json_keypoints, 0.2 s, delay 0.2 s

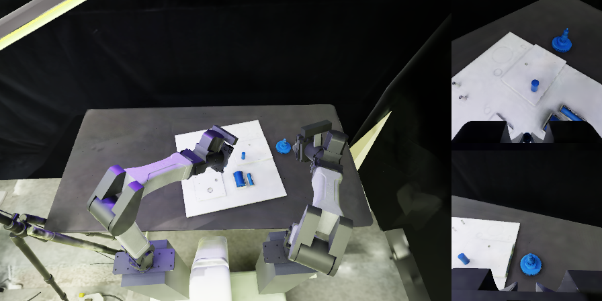R 325 -311 140, 87 23 -42, 26 -97 0, 26. L 310 -38 86, 53 -50 -68, -68 -73 0, 10. Camera -196 -26 926, 56 -2 -83, -6 -100 -2
{"right": {"points": [219.8, -338.8, 190.9, 318.9, -288.5, 140.0, 330.8, -333.2, 140.1]}, "left": {"points": [246.3, 22.1, 167.8, 300.3, -48.6, 85.9, 320.4, -27.0, 85.8]}}

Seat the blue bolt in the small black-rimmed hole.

{"right": {"points": [219.7, -338.7, 190.8, 318.6, -288.3, 139.8, 330.6, -333.1, 139.8]}, "left": {"points": [201.6, 65.6, 131.1, 267.2, -7.6, 61.7, 280.7, 7.2, 61.6]}}
